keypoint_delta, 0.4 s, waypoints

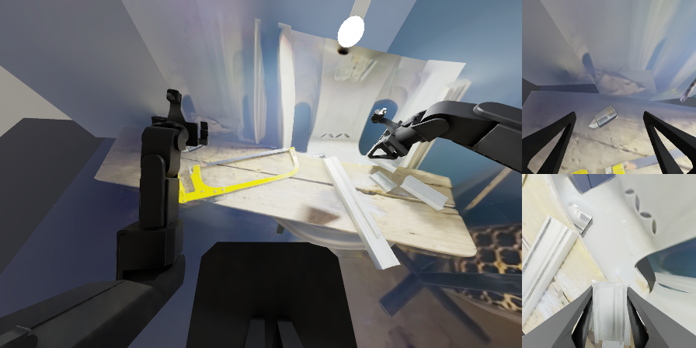R 373 417 323, -21 96 20, 67 -1 75, 45. L -240 359 382, -9 55 83, 99 16 0, 99. Base. Camera 484, -1 87 50, 100 2 0

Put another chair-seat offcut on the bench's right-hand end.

R558493368537499549482499476 L500500500495499500504501500 B500500500
